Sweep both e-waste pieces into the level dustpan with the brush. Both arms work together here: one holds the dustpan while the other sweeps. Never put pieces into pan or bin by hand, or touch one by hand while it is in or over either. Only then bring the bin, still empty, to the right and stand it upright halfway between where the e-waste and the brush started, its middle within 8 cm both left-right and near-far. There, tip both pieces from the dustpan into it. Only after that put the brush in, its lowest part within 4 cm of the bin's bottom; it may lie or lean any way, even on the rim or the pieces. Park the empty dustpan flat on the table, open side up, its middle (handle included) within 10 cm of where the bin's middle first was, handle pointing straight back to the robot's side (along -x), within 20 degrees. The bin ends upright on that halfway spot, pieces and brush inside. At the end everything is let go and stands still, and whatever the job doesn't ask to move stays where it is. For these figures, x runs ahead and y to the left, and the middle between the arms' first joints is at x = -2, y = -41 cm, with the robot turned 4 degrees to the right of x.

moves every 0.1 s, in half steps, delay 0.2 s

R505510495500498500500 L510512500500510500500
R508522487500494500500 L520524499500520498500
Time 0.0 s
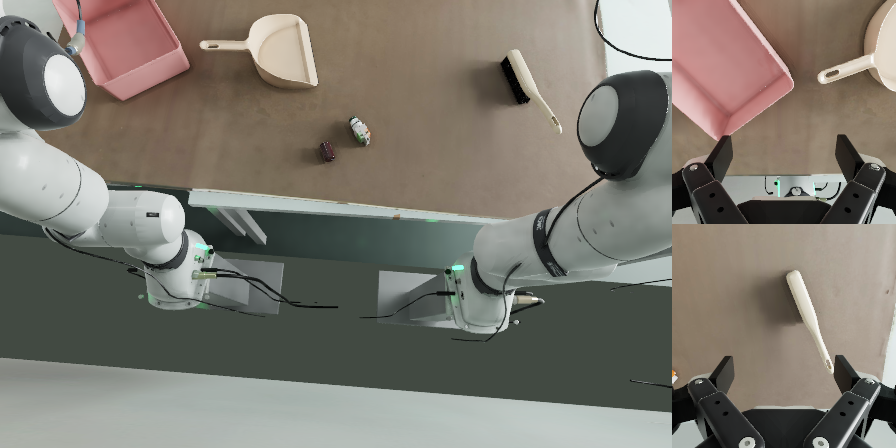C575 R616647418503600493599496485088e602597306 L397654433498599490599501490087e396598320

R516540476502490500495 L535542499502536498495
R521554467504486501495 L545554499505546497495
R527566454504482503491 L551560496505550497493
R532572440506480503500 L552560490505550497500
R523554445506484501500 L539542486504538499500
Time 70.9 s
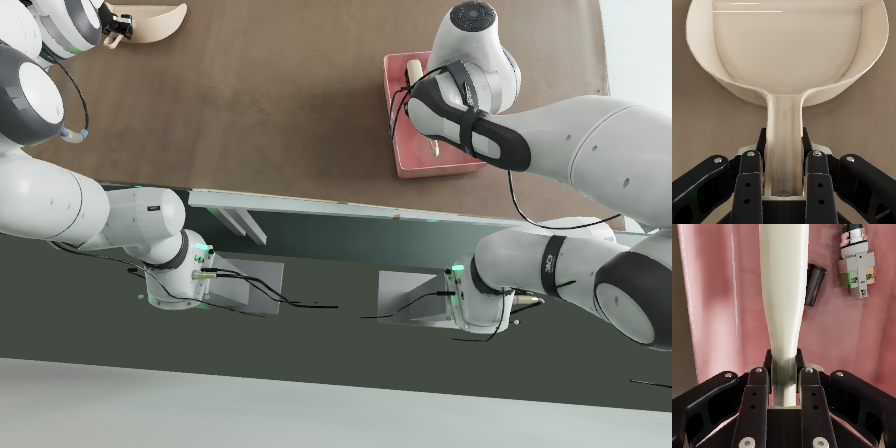C575 R558710370503600505599496512021e598597265 L363709434498593537600501501029e392597310

R476540498493506507490 L494544473
R476530498493506507490 L493530479
R478522497493506505490 L493518483
R478520497495506505490 L492512485
R478520497495506505522 L492510485502498498525
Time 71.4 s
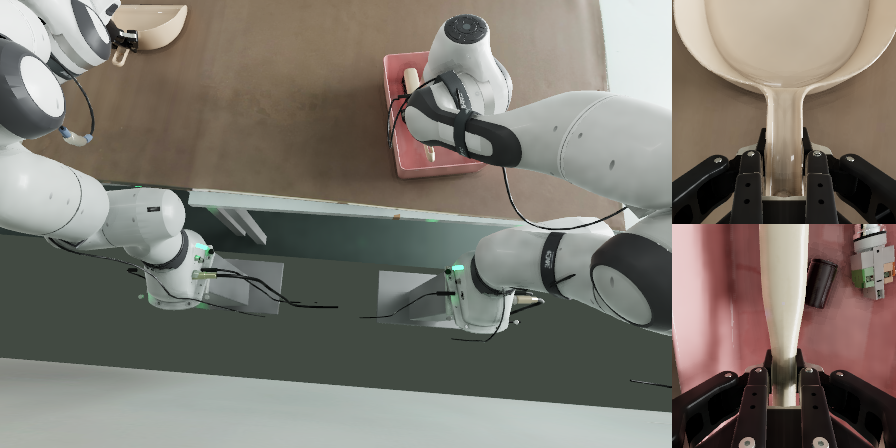C575 R558717370503600504599497512021e597596270 L363716431499593537600501501029e392597312

R478520497495508505522 L492510485502498498525
R482518499495506505522 L494510485502498498525
R488514500495504503514 L496506489502498498518
R494510501 L499502494500498500505
R497504504
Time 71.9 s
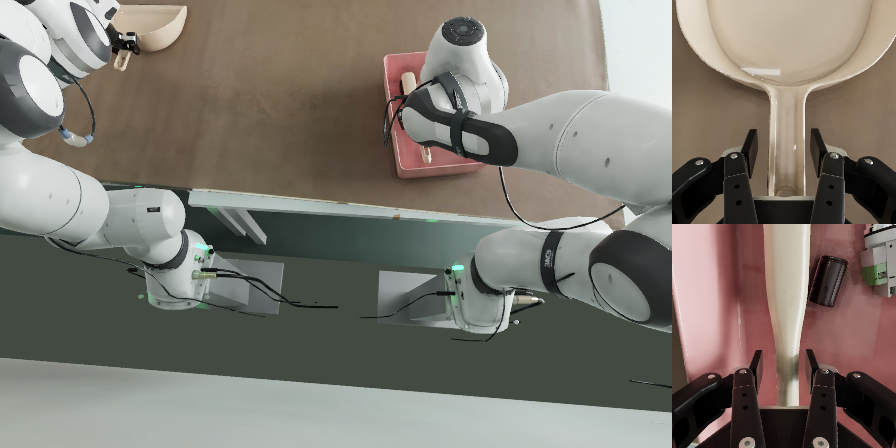C575 R555718369501600503599499510042e596596271 L362718429499593537600500502051e392597312

R499498504 L502496500
R499496504 L502494500
R502496502 L502494500
L502494500
L502496500
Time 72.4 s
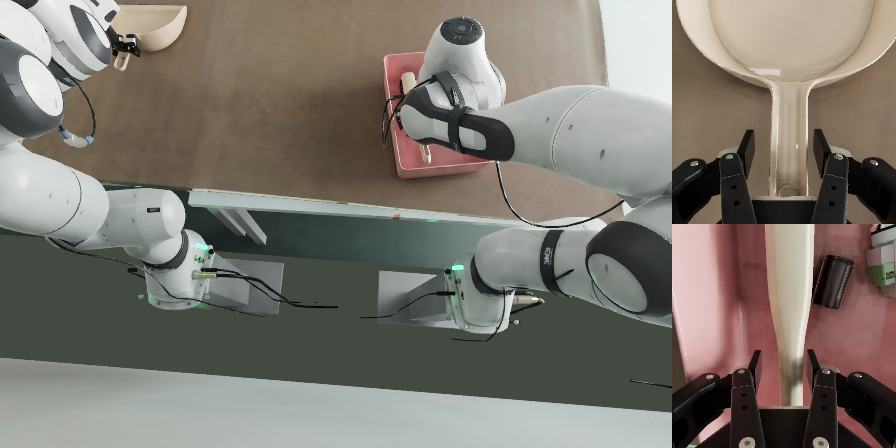C575 R555719370500600502600500509043e596595273 L362718429499593537600500502054e391597312

L502496500
R503476496 L501476496
R503452496 L499456492
R503410496 L499422484
R505374497 L496396475
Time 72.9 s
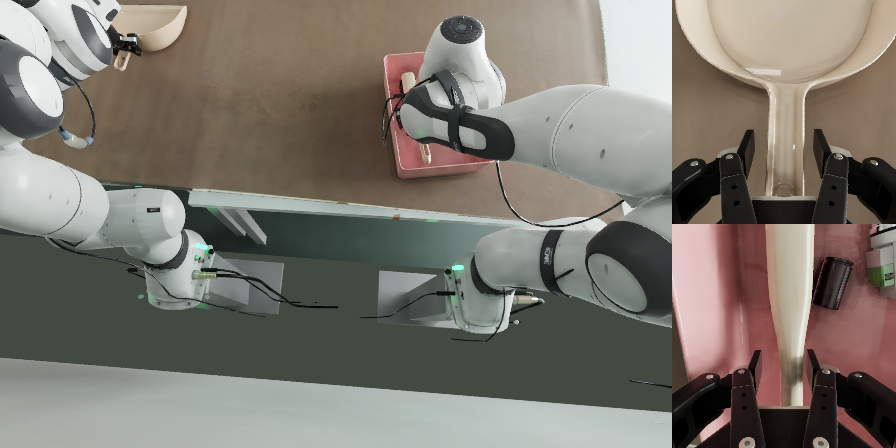C575 R555719370500600502600500509043e596595272 L363717429499593538600501502054e392597310

R509354493 L492384470
R514350490 L493384469
R516376488 L492408472
R516406488 L494432477
R516446488 L494464485
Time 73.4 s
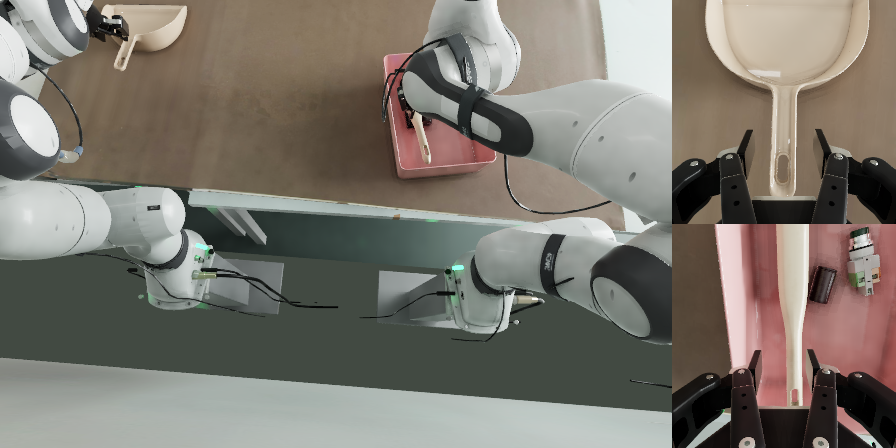C575 R553698371501600501600499508043e597597266 L363699426499592538600500502054e394596297

R516474490 L493486493
R516488490 L492498497
R516492490 L492502499
R515492492 L492502499
R515492492 L492502499
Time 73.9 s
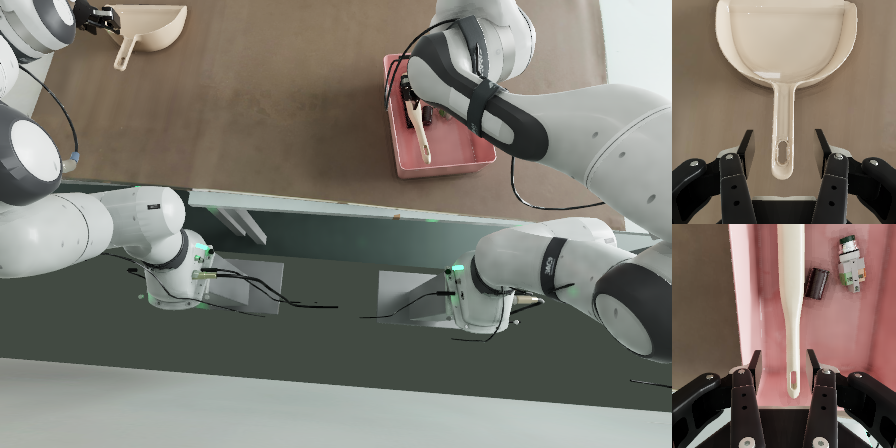C575 R553690371501600502600499508043e598598261 L363692424499592539600500502054e395597290

R515492492 L492502501
R511492492 L493500503
R507494493 L495502503
R503498492 L497504504
R501502494 L499504504
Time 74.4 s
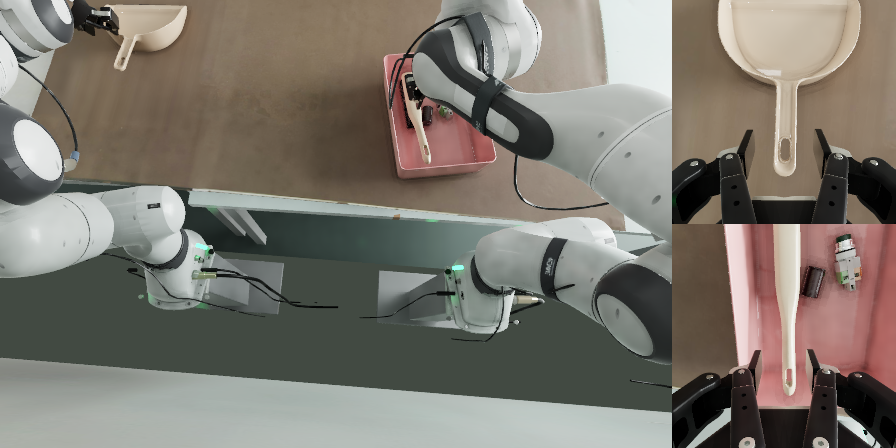C575 R555689370500600501600500509043e599598261 L362692423499593538600500503054e396597290

R501506496 L499504504
R498506498 L499504504
R498504502 L499504504
R497502504
R499500506
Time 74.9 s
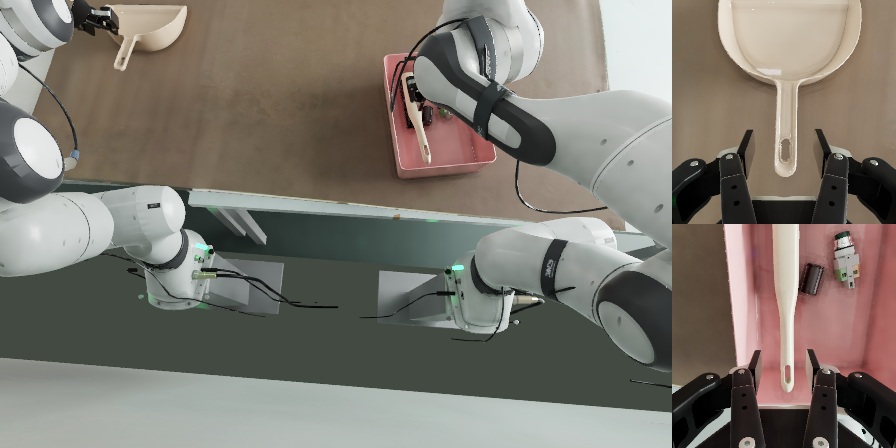C575 R555689369500600501600499509043e599598259 L362693423499593537600500503054e396597291

R499500506
R499500506
R499500506
R499500504
hold
hold
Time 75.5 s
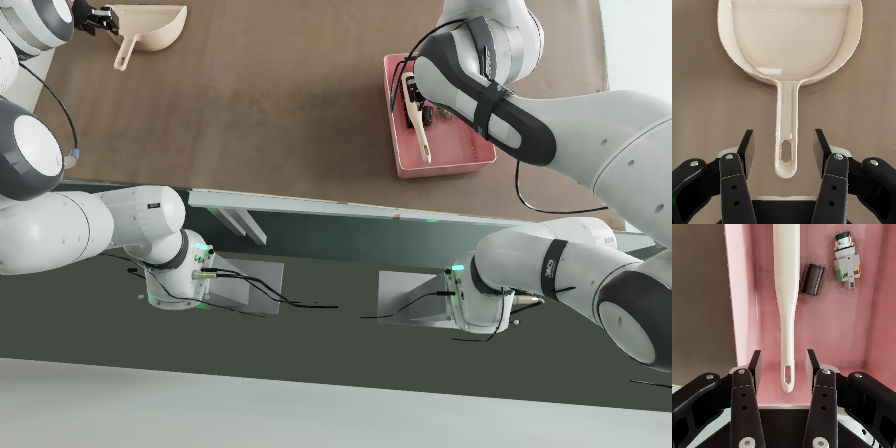C575 R555689369500600502600500509043e599598259 L362693424499593537600500503054e395596292

hold
hold
hold
hold
hold
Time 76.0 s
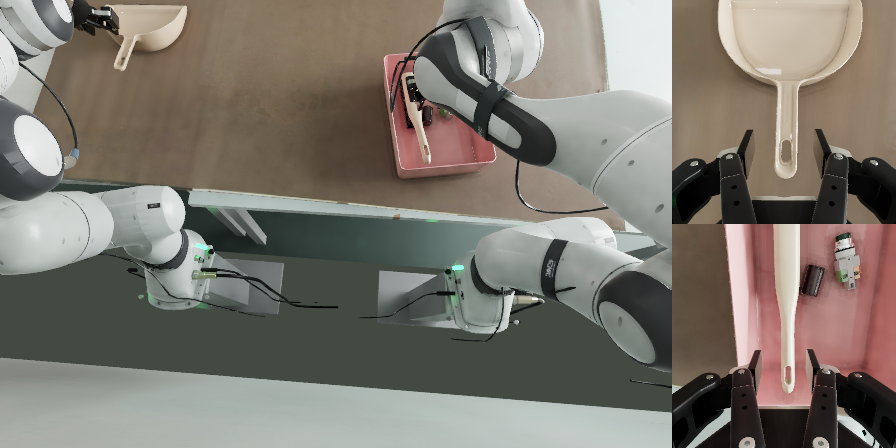C575 R555689369500600502600500509043e599598259 L362693424499593537600500503054e395596292

hold
hold
hold
hold
hold
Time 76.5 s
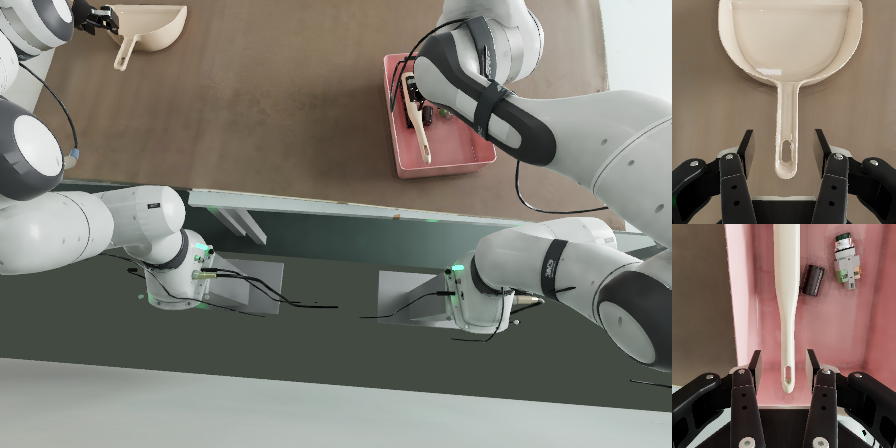C575 R555689369500600502600500509043e599598259 L362693424499593537600500503054e395596292

hold
hold
hold
hold
hold
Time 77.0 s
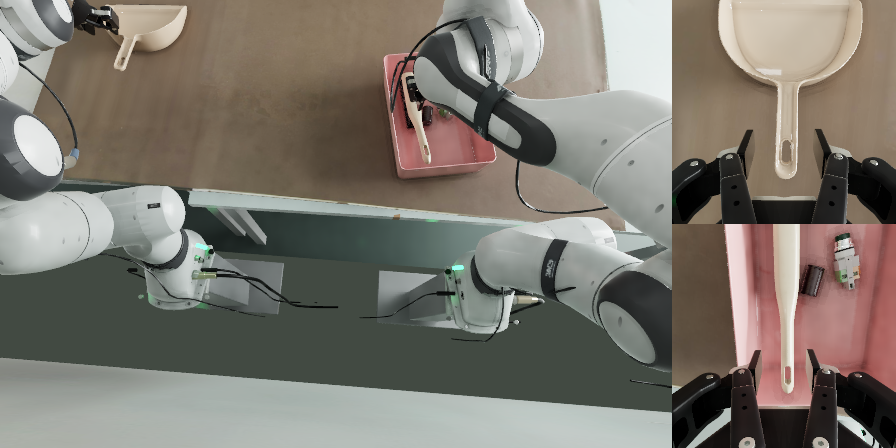C575 R555689369500600502600500509043e599598259 L362693424499593537600500503054e395596292

done
